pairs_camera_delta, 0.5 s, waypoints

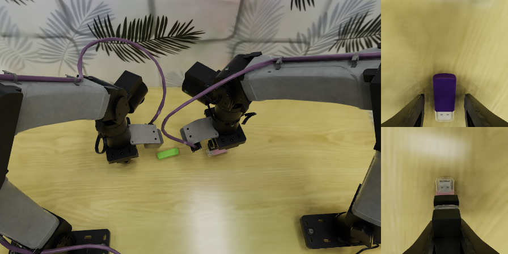R 75 38 673, -2 50 87, -30 -83 47, 18. L -167 68 682, -5 50 87, 29 84 -46, 36. Camera 652, 4 -49 -87

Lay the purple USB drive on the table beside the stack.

R: position x=+1 y=+12 z=+20 rotation rx=+0.1 ry=-0.1 rz=+0.3 grip=-13 | L: grip=+1
